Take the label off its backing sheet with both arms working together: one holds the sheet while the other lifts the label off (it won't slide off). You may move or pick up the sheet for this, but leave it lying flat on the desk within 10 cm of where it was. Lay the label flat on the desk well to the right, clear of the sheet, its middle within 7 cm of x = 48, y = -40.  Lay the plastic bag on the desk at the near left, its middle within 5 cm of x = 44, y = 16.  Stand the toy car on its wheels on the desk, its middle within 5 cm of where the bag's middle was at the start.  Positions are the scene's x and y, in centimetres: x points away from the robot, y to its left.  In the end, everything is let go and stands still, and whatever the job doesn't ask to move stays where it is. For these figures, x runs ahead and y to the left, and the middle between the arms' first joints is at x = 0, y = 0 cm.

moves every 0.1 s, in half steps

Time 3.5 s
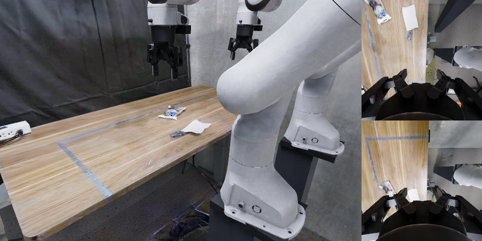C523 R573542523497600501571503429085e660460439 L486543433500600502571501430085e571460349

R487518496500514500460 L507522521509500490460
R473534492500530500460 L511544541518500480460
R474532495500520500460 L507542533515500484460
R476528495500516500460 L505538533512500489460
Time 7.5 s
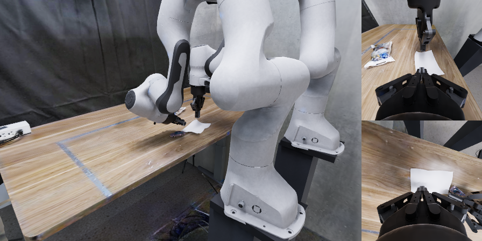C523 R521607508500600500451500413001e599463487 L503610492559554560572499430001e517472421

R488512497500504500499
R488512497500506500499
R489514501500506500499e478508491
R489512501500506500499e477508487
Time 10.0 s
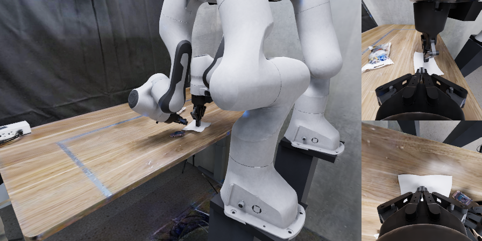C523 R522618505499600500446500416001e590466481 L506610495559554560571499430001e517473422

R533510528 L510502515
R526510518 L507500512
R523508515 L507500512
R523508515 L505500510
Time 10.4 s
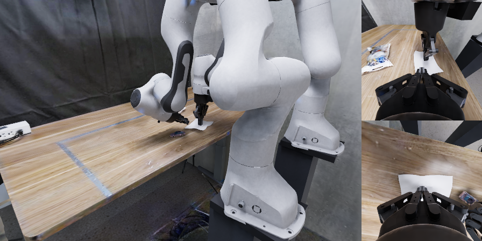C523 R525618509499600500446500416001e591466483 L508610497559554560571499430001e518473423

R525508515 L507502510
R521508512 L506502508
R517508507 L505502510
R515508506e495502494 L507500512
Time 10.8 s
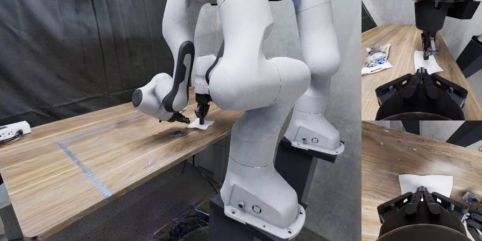C523 R527618511499600500446500416001e592465483 L509610499559554560571499430001e518474423

R515508506 L509502513
R513508504 L506502508
R513508504
R513508504
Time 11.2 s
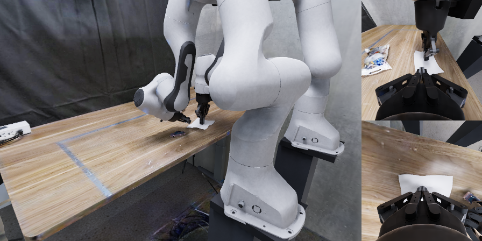C523 R527618511499600500446500416001e591465482 L510611500559554560571499430001e519474424

R512508503
R512508501
R512508501
R512508501
R512508501
R512508501
R512508501
R512508501
R512508501
R512508501
R506508502501502498499 L496508505
R500508500 L493516508
R500508500 L493522508
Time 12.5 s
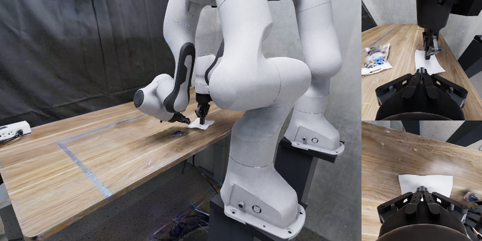C523 R527618511499600501446500416001e591465482 L509613501559554560572499430001e519475425

R500508500 L496520505
R500508500 L499514502
R502508501 L499512502
R502508501 L499512502
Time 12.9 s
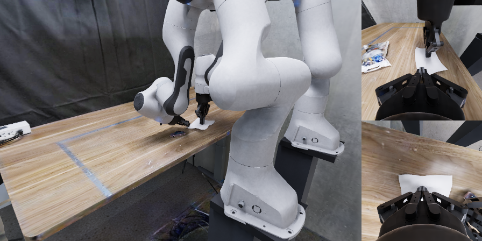C523 R527618511499600500446500416001e591465482 L509615501559555560572499430001e518477427

R500508500 L499510502
R500508500 L499510502
R502508501 L499512502
R502508501 L503512505
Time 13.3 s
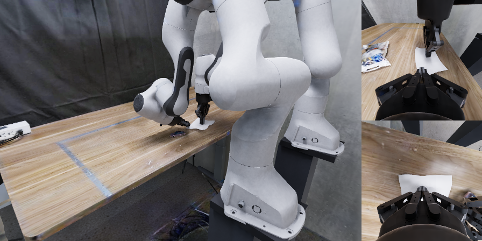C523 R527618511499600500446500416001e591465482 L509616501559554560572499430001e517478427

R502508501 L504512509
R502508501 L507512512
R502508501 L508512515
R500508500 L509512513
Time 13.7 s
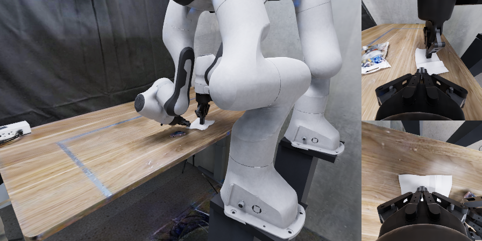C523 R527618512499600501446500416001e591465482 L510616503559553560572500430001e517478428

R500508500 L507512512
R500508500 L506506508
R501508498 L505498506
R501508498 L501486498
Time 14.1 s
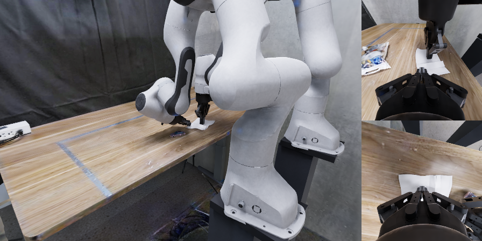C523 R527618512499600501446500416001e591465482 L510615504559554560572500430001e518478427

R501506498 L496474491
R501494498 L488470463
R501480498 L484472441
R479482492498502499540 L484482433
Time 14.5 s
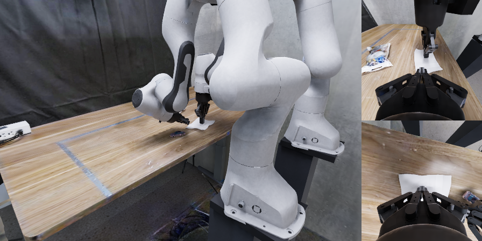C523 R527617511499600501446500416001e592465482 L508611498558555560572500431001e518474423

R460488486495502503540 L485488437
R445500480493500502540 L492496456
R449504481493500502540 L499498468
R471500492496500501540 L502498486
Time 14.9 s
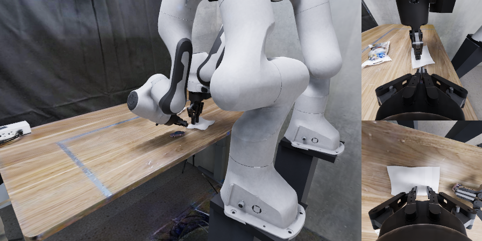C523 R517615508498600497445496416032e589467482 L506610488559554560572500431001e517471419

R475500493497500503540 L501498496
R476500491497500503536
R466500488495500503528
R477502493496500501520
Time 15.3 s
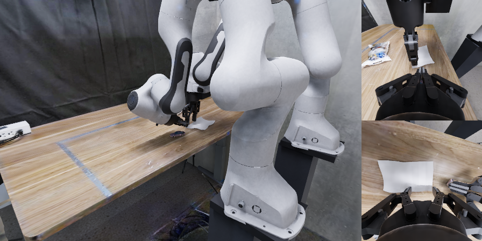C523 R512615506496600495446494416061e588468482 L506610488559554560572500430001e517471419

R494508500498500499512
R502514501
R501514498
R498514499
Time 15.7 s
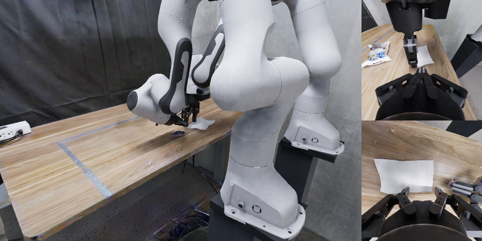C523 R512617506496600494446493416073e586469483 L506610488559554560572499430001e517471419

R498512501
R498510499
R498510499
R500508500
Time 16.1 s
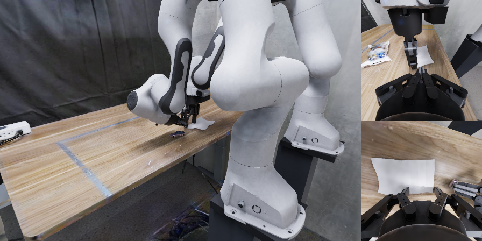C523 R512619506496600494446493416073e584471484 L506610488559554560572499430001e517471419

R500508500
R500506500
R498504499
hold
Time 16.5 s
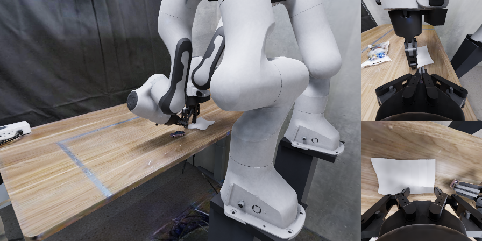C523 R511620506496600495446493416073e584471484 L506610488559554560572499430001e517471419

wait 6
R503498503502502501500
R507498506
R508496507502502499493
R510494509503500497493
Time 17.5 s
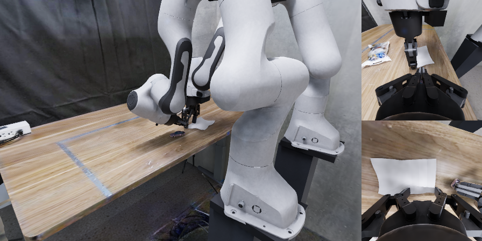C523 R512620507496600495445494417071e584471484 L506610488559554560572499430001e517471419

R508492509501500498489
R507494506500500500494
R508494509500500500492
R508494507
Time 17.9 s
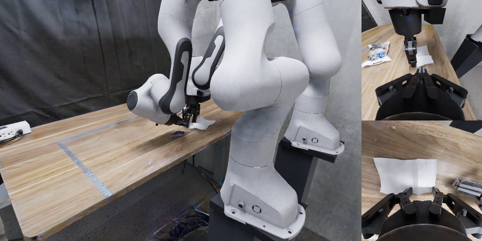C523 R513619508496600495445494417057e585470484 L506610488559554560572499430001e517471419

R510492509498500501490 L509508513
R510490509493500504492 L517514528
R510490509493500504487 L525520543
R508492507495500503493 L523518542
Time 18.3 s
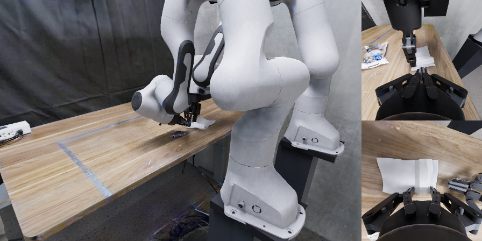C523 R514618510494599492445490417044e587470486 L510612493559554560571499430001e518472421

R506494502498500501495 L515510527
R506496502498500501493 L509508519
R509498505496500501493 L509508519
R509498505496500501495 L512510522
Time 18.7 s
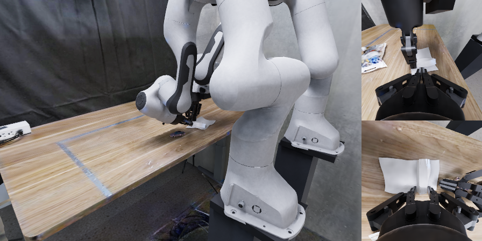C523 R514617511493599490445488418034e588469487 L512613497559554560571499430001e518474423

R506498500498500501491 L510512517
R506498500500500500491 L505514510
R504500499500498500493 L501512504
R504500499 L499510504
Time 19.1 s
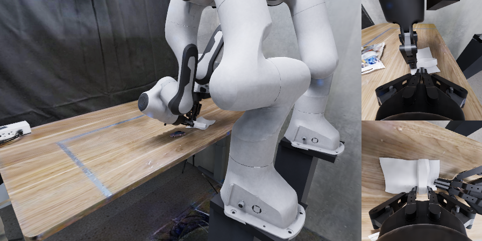C523 R514617511492599489445486417027e589469488 L514615499559554560571499430001e518475425

R504500499 L499510502
R504500499 L499512502
R504500499 L499514502
L499516502
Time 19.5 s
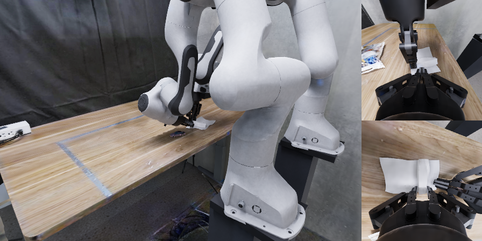C523 R514617511492599489445486417027e589469488 L514615499559554560571499430001e518476426

L499518502
L499516502
L499516502
L499516502
L499516502
L499516502
L499516502
L499516502
L499516502
L499516502
L499516502
L499516502
L499516502
L499516502
R502494499 L499516502
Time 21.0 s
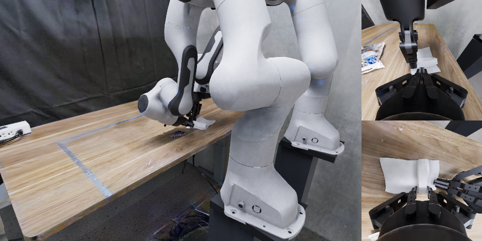C523 R514617511492599489446486417027e589469488 L514615499560553560571499430001e518476426

R502486499 L499516502
R502478499 L499516502
R502474501 L498514501
R499470502 L496512501
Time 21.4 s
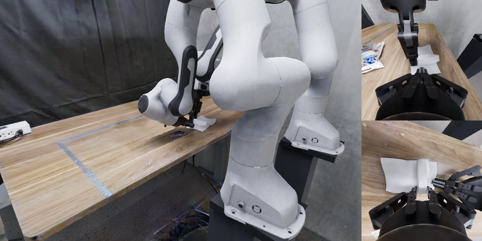C523 R515614510492599488446486417027e591467487 L514616500560554560571499430001e518476426

R498464501 L498512501
R495458503 L498512501
R495452503 L498512501
R494442505 L498512501
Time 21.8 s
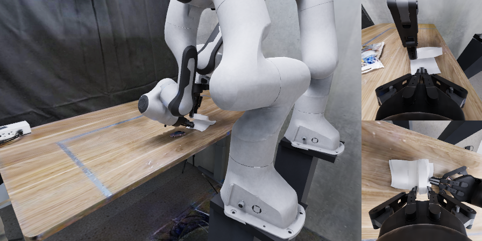C523 R515607510492599488446486417027e595464484 L514616500560554560571499430001e518476426

R497432503 L498512501
R497424503 L498512501
R497426503 L498512501
R495458503 L498512501
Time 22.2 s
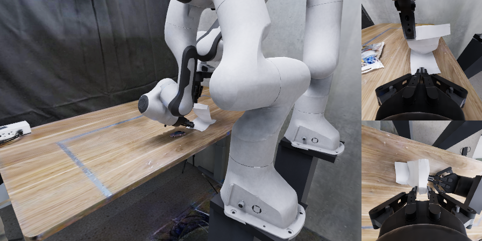C523 R515593510492599488446486417027e604458479 L514616500560554560571499430001e518476426

R494486505 L498512501
R494504505 L498512501
R492498506 L498512499
R493492504 L498512499
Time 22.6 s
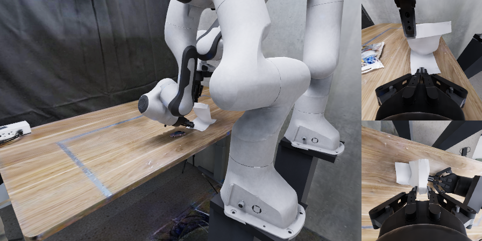C523 R516592510492599488446486417027e604458479 L514616500560554560571499430001e518476426

R493492504 L498512499
R495496503 L498512499
L498512499
L498512499
L498512499
L498512499
L498512499
L498512499
R515500519 L498502499
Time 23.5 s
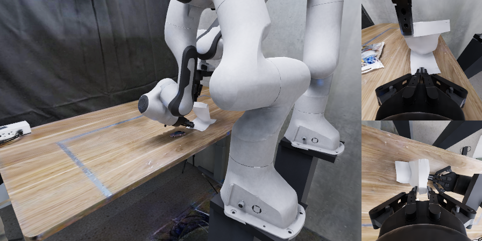C523 R515591511492599489446486417027e605458479 L514616500560554560571499430001e518476426

R528500539500502500500 L498492499
R543500558 L498478499
R544498556 L500468500
R539496547 L501470498
